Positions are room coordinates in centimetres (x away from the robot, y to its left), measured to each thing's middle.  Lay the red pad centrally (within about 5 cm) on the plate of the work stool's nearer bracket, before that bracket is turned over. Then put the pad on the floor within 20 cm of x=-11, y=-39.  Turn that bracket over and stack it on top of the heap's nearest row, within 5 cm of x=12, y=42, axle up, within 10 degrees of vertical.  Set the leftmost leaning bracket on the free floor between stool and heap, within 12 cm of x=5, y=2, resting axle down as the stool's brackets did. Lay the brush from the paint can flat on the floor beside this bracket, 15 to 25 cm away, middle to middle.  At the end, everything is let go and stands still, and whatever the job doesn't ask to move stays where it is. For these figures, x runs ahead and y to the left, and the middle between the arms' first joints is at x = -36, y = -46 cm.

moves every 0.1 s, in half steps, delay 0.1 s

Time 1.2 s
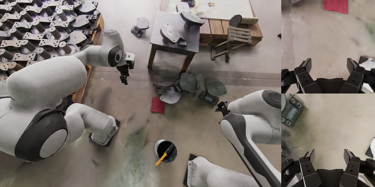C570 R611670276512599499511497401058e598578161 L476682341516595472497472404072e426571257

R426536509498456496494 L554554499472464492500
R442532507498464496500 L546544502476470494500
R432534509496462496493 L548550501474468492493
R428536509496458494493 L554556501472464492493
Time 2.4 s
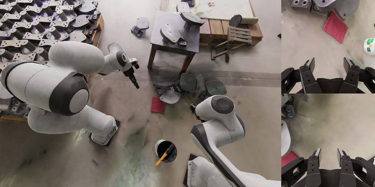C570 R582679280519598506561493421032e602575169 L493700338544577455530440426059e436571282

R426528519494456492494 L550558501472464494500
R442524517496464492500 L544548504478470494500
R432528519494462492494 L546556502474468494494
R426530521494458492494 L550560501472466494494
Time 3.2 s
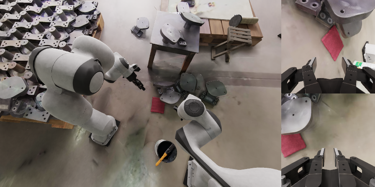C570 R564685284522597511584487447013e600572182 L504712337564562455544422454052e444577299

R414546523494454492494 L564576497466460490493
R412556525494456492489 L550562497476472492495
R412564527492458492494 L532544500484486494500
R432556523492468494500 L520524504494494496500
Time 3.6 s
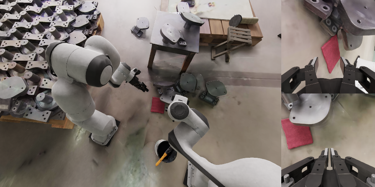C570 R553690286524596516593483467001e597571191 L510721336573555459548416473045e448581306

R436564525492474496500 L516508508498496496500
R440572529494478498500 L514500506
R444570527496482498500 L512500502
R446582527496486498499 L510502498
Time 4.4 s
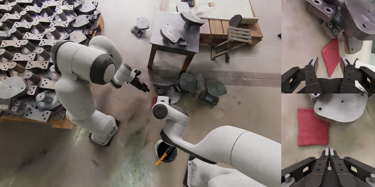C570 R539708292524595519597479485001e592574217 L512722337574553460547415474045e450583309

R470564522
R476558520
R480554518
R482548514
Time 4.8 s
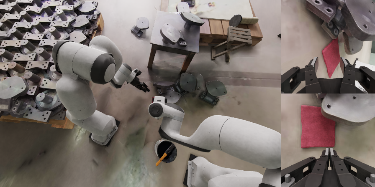C570 R536715294524596518597479486001e591578227 L512722337574553459547415474045e450583310

R484542512
R486536510
R486532510
R488532510
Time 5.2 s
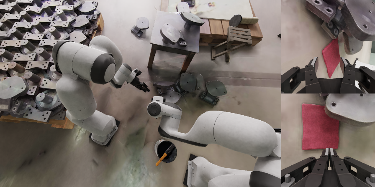C570 R535719295523596517597479485001e590580231 L512722337574553459547415474045e450583310

R488532510
R490528508
R492522506
R492518506
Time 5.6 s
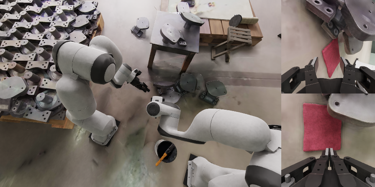C570 R534721296523596517597479485001e589582234 L512722337574553459547415474045e450583310

R494514506
R494514506
R496514504
R496512502
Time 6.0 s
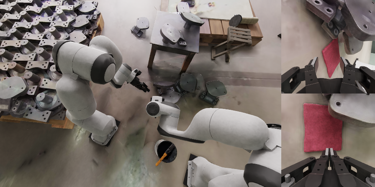C570 R534722296523596518597479485001e589582235 L512722337574553459547415474045e450583310

R496510502
R498504502
hold
hold
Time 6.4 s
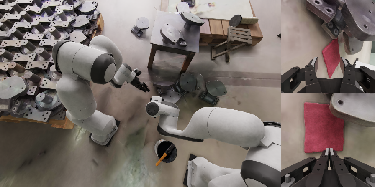C570 R533724297523596517597479485001e588583236 L512722337574553459547415474045e450583310

hold
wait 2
R506518496 L508504494
R512540494 L518510490
R514554492 L526516486
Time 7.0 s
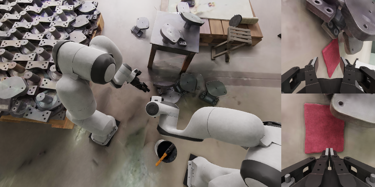C570 R534724297523596518597479485001e588584237 L513722337574553459547415475045e451583310

R516562488 L530522482
R512552488 L532530480500502500500
R506538490 L530536482
R502528492 L530540486
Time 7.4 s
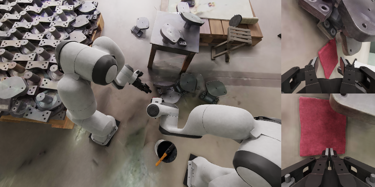C570 R536732296524596517597479485001e587587241 L517723333575551458545414475045e452584310

R500524494 L532542490
R500522494498500500499 L534542492
R500520492 L534542492
R500518490 L524536496
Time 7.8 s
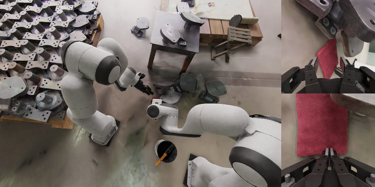C570 R536735295524596517597479485001e586588242 L521726331575551458545414475045e455586311

R500522486496500502499 L516530500
R500524480494500502499 L508524506
R498528474492500502499 L504520508
R498528468492500502499 L504518508
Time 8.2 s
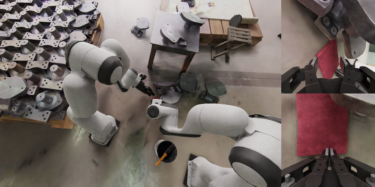C570 R536735295524596518597479485001e586588242 L523727330575551458545414475045e456587312

R496528464492500502499 L504518506
R496528458492500502499 L504516504
R495528452492500502499 L502512502
R495528450492500502499 L500506502
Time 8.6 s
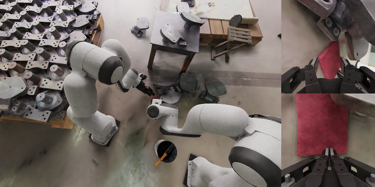C570 R536735295524596518597479485001e586588242 L523729331574553459546415474045e457587313

R495528446492500502499
R495528442492500502499 L498498504
R495528442492500502499 L498496504
R495528442492500502499 L498496502
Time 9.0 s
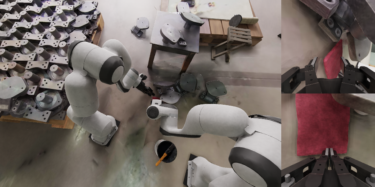C570 R535735294524595518597479485001e586588242 L524730331574553459546415474045e457588314

R497528446490500502499
R499528450490500502499
R502528454490502502499
R502528458490502502499
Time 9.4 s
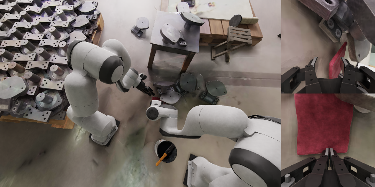C570 R535735293524595518597479485001e585588242 L524730331574553459546415474045e457588314

R502528458490502502499
R502528458490502502499
R502528458490502502499
R502528458490502502499
R502528458490502502499
R502528458490502502499
R502528458490502502499
R502528458490502502499
R502528458490502502499 L512498488498502500500
R502528458490502502499 L526498480
R502528458490502502499 L538498472
R502528458490502502499 L544500468498502502500
R502528458490502502499 L538504474
R502528458490502502499 L530506480
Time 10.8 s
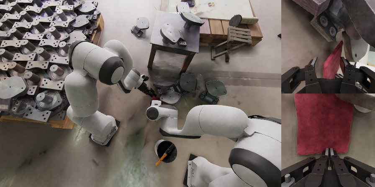C570 R535735293524595518597479485001e585588242 L529729327574551457544414474045e458588313

R502528458490502502499 L518504490500500504490
R502528458490502502499 L510502498500498504490
R502528458490502502499 L508496500500498504478
R502528458490502502499 L510488498500498504485
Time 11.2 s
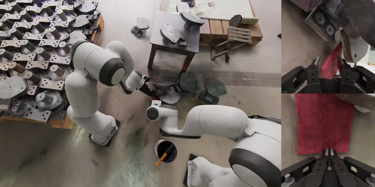C570 R535735293524595518597479485001e586588241 L530729326574552457545415473031e459588312

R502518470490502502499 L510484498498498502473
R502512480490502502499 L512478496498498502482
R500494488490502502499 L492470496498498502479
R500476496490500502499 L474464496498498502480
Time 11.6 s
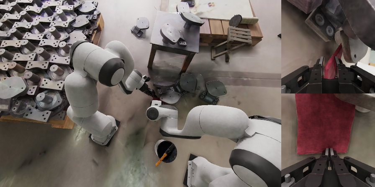C570 R535734293523596518597479484001e586587241 L530729326574553457545415472019e458587311

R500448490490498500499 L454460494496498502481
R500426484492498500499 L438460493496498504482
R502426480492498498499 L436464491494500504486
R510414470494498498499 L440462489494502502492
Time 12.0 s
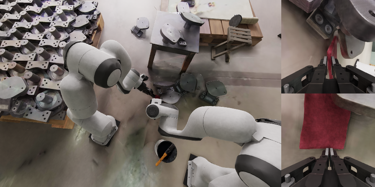C570 R532727294522596516597481484001e587584236 L523725327574554459546416472001e455584308

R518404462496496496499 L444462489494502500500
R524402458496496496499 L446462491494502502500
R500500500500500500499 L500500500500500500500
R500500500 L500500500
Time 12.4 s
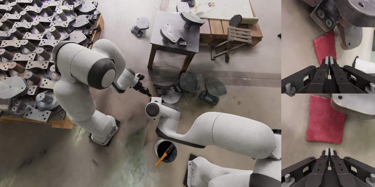C570 R531715292521596516597482484001e589580230 L517721327574554459546416472001e451581305

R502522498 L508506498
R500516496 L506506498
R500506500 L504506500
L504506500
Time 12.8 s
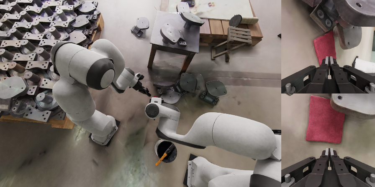C570 R531718292521596516597481484001e589580230 L517721327574553459545416472001e451581305

L504506500
L504506500
L504506500
L504506500
R498502498 L504506500
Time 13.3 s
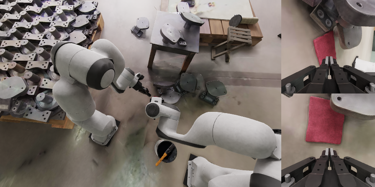C570 R531718292521597515597481484001e589580230 L517721327574553459545415472001e451581305

L504504502
L504502504
L502502504
hold
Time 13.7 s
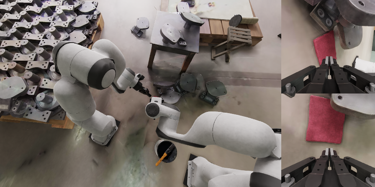C570 R531718292521597515597482484001e590580231 L518722327574553459545415472001e452581305

hold
hold
hold
R520512506502502504499 L500504476500508502514
R538524510504506508499 L499508452500518504511
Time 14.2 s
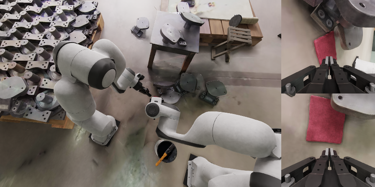C570 R531718292521597515597482484001e590580231 L518722327574553459546415472004e452581306

R556534515506508512499 L499514430502526504521
R570542515508510514499 L495518414502532506512
R576544511508512516499 L491520408502534508522
R574544507508512516499 L487520408502534510513
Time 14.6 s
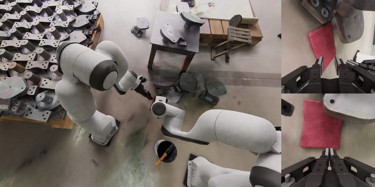C570 R538723296515597517597489480001e592581233 L520724317568554451543416467025e454582305

R572542505508512516499 L485524422502530508520
R568540505508512516499 L485528434502526508511
R556540503506512514499 L486530456502520506508
R544540502506510512499 L486532470502514506500
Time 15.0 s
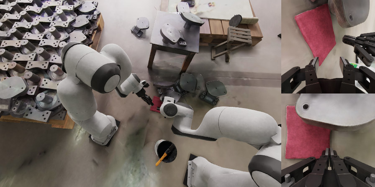C570 R548729299509598520597497474001e595582236 L520727307561555443541417462045e457583305

R526538498504508508499 L486534482502510504500
R512534494502504504499 L490536490502508504500
R502532492 L494528496502508502500
R494530496 L498520498502506502500
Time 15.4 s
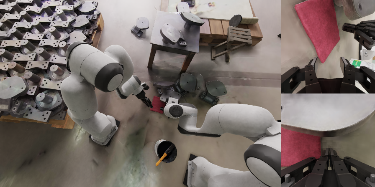C570 R553735298507598521596499472001e596584240 L519731305559556442541417461045e459584307

R486522502 L504514498502506502500
R482516508 L508510496
R478508510 L514508494
R500500500500500500499 L500500500500500500500
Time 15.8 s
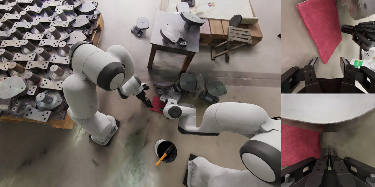C570 R552737298507598521596499472001e595585242 L519732305559556442540417461045e460585308

L500500500
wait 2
R500498500502500500499 L498500498502500502500
R496498504504500500499 L500498498502502502500
R494498506
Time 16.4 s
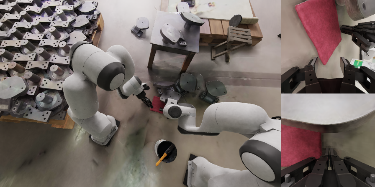C570 R551737298506598521596500472001e595585242 L520732305559556441540417461045e460585308

R490498508 L500498496
R486496508 L504496494
R480496508 L508496494
R476496506504500502499 L512494492
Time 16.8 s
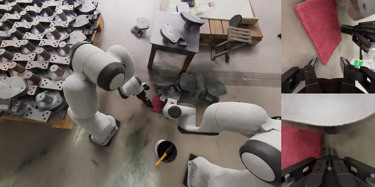C570 R551736299506597522596500473001e595585242 L520732305559556441540417461045e460585308

R474496506 L514492494
R476496504504500504499 L514492494500502500500
R478496504 L512492496
R474496500 L508492494
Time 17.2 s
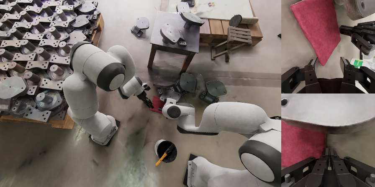C570 R549736299506597523596501473001e595585242 L521732305558556441539417460045e460585308

R470496496 L502492490
R456496486 L490492478
R444496475 L478492468
R432496463 L464490454
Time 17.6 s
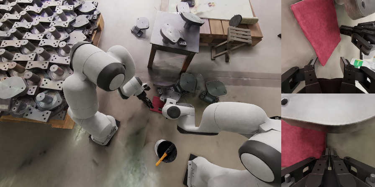C570 R548736298506597523596501472001e594585242 L520732304558556441540417460045e460585307

R421496453 L453488446
R419496449 L447486441
R417494447 L445486437
R417494445 L443486437
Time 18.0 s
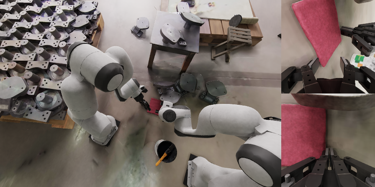C570 R541736293506597523596501472001e591585241 L513733298558557441540418460045e459584306

R417494445 L445486437
R500500500500500500499 L500500500500500500500
R500500500500500500499 L500500500
R508500508 L516500510
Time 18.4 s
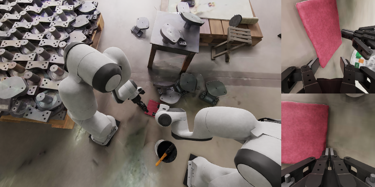C570 R538736289507597523596500472001e589585240 L510733297558557442541418460045e458583305

R504500504 L516500510
L516500510
L514500508
L510500504
